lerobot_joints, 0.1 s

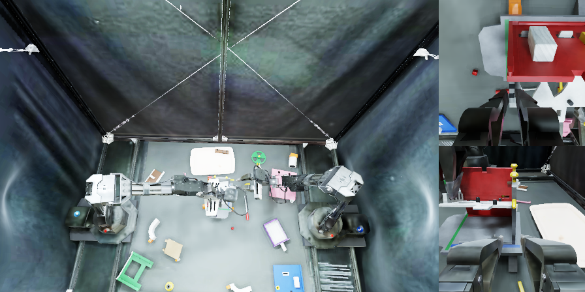R joints -43 11 55 -49 -53 19, 167 -87 96, 4 94 -35, 100 -4 0, 22. L joints 10 12 9 -7 44 16, 67 -8 126, -2 -41 -91, 100 -5 0, 6. Camera -212 12 1254, 44 -1 -90, 2 -100 2
{"right_j1.pos": -42.7, "right_j2.pos": 10.6, "right_j3.pos": 55.1, "right_j4.pos": -49.2, "right_j5.pos": -53.1, "right_j6.pos": 19.5, "right_grip.pos": 33, "left_j1.pos": 10.0, "left_j2.pos": 12.5, "left_j3.pos": 8.6, "left_j4.pos": -7.0, "left_j5.pos": 44.3, "left_j6.pos": 15.9, "left_grip.pos": 9}

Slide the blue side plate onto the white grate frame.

{"right_j1.pos": -43.0, "right_j2.pos": 10.7, "right_j3.pos": 55.1, "right_j4.pos": -49.1, "right_j5.pos": -53.0, "right_j6.pos": 19.6, "right_grip.pos": 34, "left_j1.pos": 9.7, "left_j2.pos": 15.1, "left_j3.pos": 5.1, "left_j4.pos": -5.6, "left_j5.pos": 48.8, "left_j6.pos": 14.6, "left_grip.pos": 0}
